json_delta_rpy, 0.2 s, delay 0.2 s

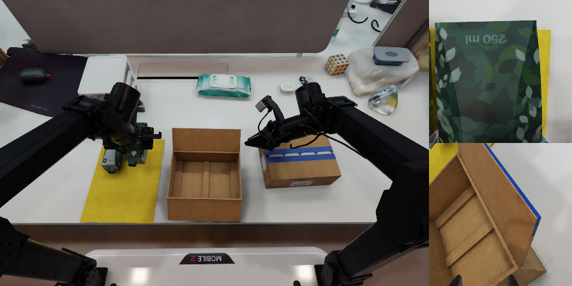R 336 -112 137, 4 83 -56, 72 -41 -56, 29. L 346 219 107, 30 3 -95, 1 -100 -2, 52. Camera 0 -4 704, 50 -1 -86, -1 -100 1

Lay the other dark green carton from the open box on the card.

{"right": {"position": {"x": -6.4, "y": -1.5, "z": 1.7}, "rotation": {"roll": -2.9, "pitch": -0.1, "yaw": -4.0}, "grip": 0.34}, "left": {"position": {"x": 0.1, "y": 0.2, "z": -15.1}, "grip": 0.13}}
